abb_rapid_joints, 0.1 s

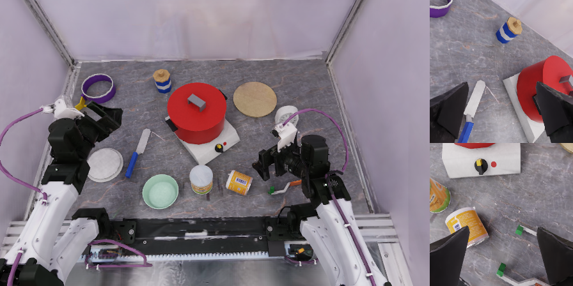R joints 7 30 25 -30 -26 -8, 196 -211 143, 67 53 -52, 55 -82 -14, 87. L joints 0 44 28 1 3 -36, 311 278 216, 97 -6 -25, 10 -81 58, 87. Camera -150 -31 903, 47 -2 -88, -2 -100 1
T_ROB_R: MoveAbsJ [7.5,30.5,25.1,-30.3,-25.8,-7.7], vmax, fine, tool0;
T_ROB_R: g_MoveTo 87.2;
T_ROB_L: MoveAbsJ [0.3,44.2,28.4,1.3,2.6,-35.6], vmax, fine, tool0;
T_ROB_L: g_MoveTo 87.2;

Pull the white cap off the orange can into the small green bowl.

T_ROB_R: MoveAbsJ [14.0,28.9,21.4,-30.8,-30.4,-17.8], vmax, fine, tool0;
